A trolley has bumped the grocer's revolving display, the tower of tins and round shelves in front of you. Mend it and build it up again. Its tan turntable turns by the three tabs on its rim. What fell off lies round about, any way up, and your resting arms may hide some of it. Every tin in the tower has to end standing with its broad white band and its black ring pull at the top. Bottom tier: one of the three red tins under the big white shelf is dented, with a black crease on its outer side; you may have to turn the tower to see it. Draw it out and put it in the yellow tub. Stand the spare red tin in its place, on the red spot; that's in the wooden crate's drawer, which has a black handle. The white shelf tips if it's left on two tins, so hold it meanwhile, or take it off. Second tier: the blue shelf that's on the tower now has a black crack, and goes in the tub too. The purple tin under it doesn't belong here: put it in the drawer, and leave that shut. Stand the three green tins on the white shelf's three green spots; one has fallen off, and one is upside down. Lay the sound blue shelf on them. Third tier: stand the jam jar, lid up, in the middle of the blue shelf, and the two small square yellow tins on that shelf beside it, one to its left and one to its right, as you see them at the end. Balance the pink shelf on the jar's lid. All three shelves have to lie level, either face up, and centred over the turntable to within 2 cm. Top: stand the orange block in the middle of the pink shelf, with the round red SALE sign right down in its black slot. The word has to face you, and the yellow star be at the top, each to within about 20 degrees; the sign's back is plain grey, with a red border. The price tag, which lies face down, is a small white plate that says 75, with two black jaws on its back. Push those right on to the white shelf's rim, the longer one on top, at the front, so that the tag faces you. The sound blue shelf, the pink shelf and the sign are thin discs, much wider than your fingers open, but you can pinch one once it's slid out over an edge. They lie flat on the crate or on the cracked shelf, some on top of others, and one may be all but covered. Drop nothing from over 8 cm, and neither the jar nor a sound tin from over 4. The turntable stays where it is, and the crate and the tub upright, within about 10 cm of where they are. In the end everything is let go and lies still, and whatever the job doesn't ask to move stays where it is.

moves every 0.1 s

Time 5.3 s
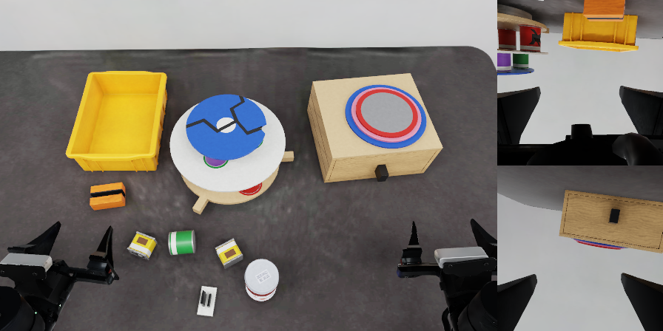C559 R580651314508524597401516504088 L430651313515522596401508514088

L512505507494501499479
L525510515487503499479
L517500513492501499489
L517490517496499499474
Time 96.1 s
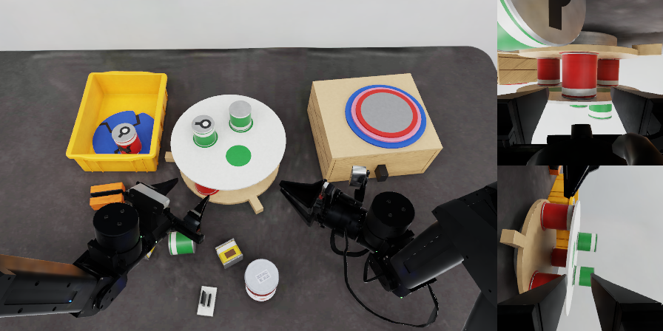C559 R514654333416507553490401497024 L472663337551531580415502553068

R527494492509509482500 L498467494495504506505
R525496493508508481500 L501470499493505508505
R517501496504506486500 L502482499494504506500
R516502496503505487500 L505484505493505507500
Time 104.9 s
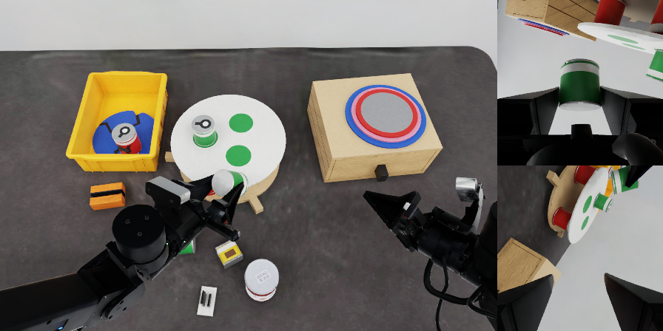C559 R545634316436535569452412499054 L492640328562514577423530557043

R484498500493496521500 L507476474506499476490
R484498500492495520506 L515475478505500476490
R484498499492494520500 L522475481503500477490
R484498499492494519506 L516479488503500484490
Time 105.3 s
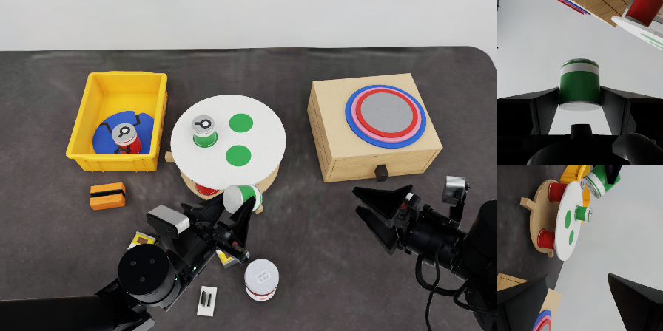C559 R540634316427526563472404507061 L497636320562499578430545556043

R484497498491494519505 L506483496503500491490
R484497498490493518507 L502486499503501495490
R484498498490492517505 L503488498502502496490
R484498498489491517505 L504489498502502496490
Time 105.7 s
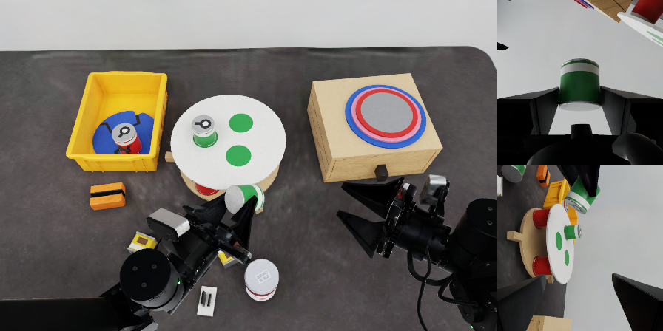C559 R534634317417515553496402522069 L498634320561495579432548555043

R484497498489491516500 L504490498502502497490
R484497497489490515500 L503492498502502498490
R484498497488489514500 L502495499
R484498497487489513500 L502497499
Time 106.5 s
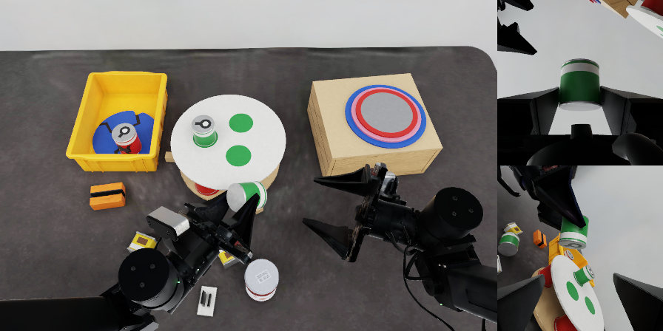C559 R522635317404500527517420558071 L498632319562492578434549557043

R482498497485487508500
R482498498489490505500
R484499498493494502500
R487500499496496501500
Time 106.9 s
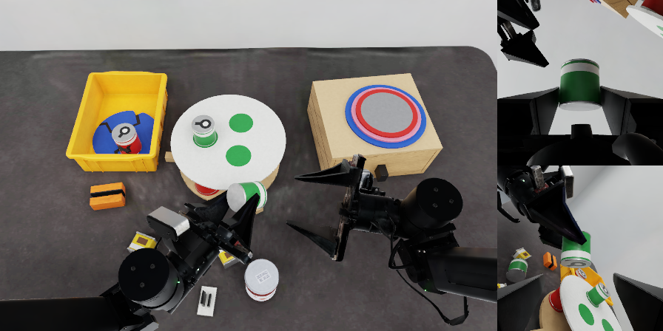C559 R516633316401496517514428568071 L498632319562492578434549557043

R490503501497498501500
R491502501498499501500
R492500501499499500500
R493501501498499500500
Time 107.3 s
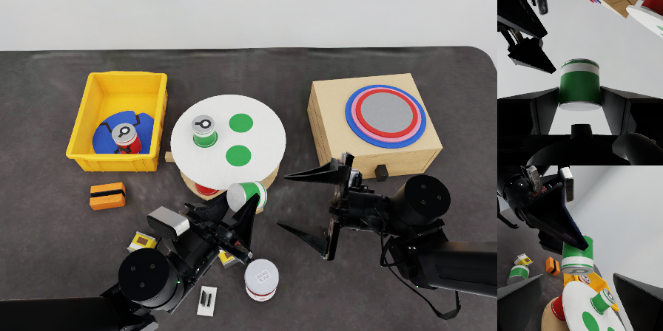C559 R511633317401496514513430571071 L498632319562492578434549557043

R493503501
R494503501498499500500
R497502501
R499502501
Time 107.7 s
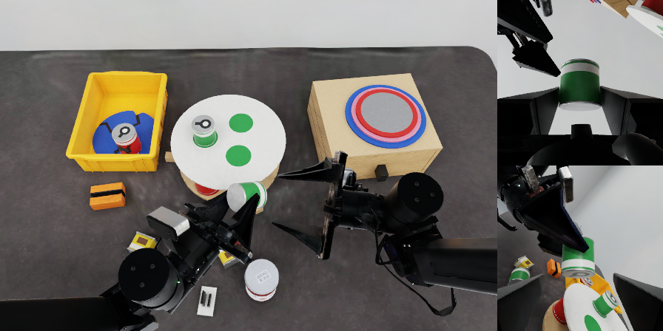C559 R510633317401496513512432572071 L498632319562492578434549557043

R500502500
R500503500
R500503500
R500503500
hold
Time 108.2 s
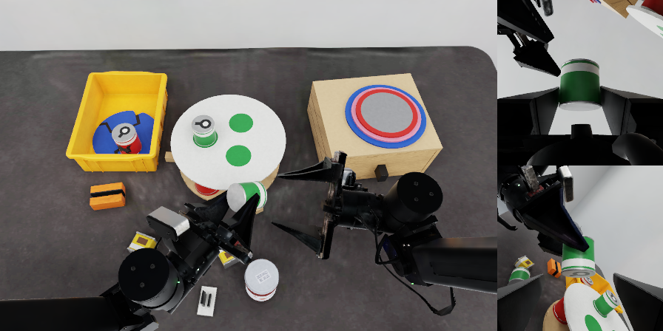C559 R510634317401496513512432572071 L498632319562492578434549557043

hold
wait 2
R492500500
R484500501
R488500503
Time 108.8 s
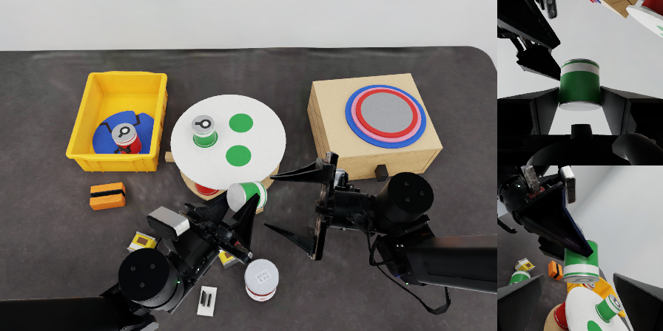C559 R506634317401496512512432572071 L498632319562492578434549557043

R489500504
R487500504
R487500503500500500500
R493500503
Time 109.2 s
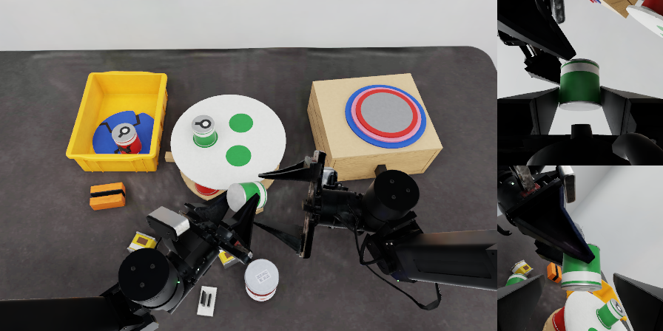C559 R502634317401496512512432572071 L498632319562492578434549557043

R494500502
R493500503
R492500503
R492500503500500500500
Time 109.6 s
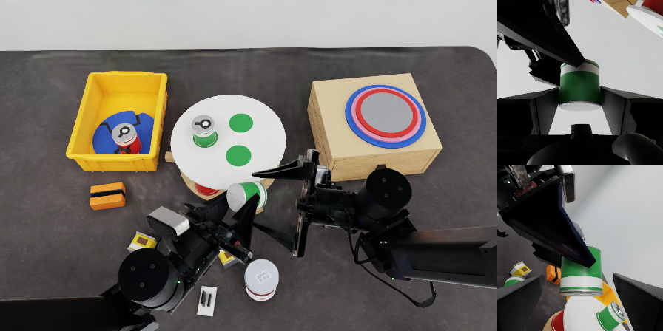C559 R499634318401496512511432572071 L498632319562492578434549557043

R492500502
R494500502
R497500502501500500460
R498500502500500500460
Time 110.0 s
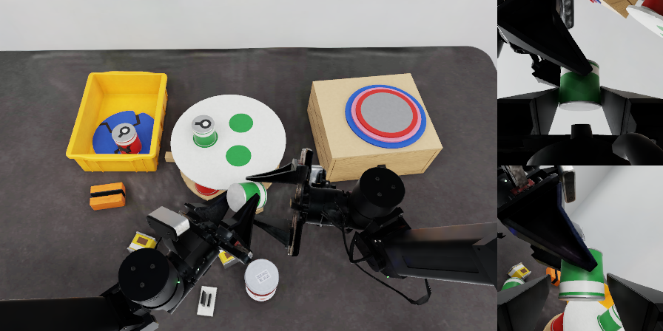C559 R498634318401496512512432572050 L498632319562492578434549557043

R499500501500500500460
R499500499500499500460
R499500499500499500460
R499499499500499500460
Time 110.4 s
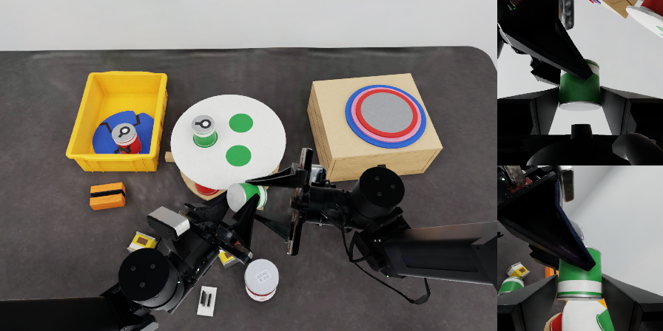C559 R498634319401496512512432572043 L498632319562492578434549557043

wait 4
L500500500500500500522
L500500500500500500522
L500500500500500500518
L500503500
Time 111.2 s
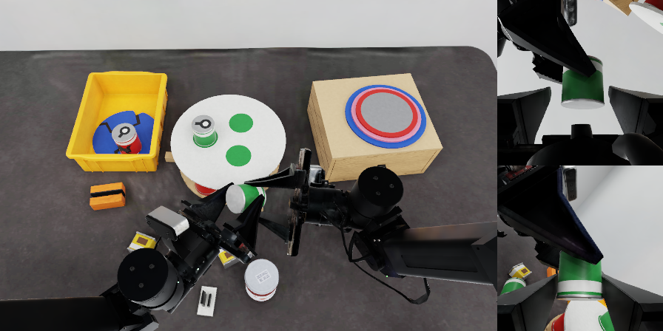C559 R497634318401496511511432573043 L499631319562490578435549558063

L499504500
L499504500
L499503501
L499503501
L499502500
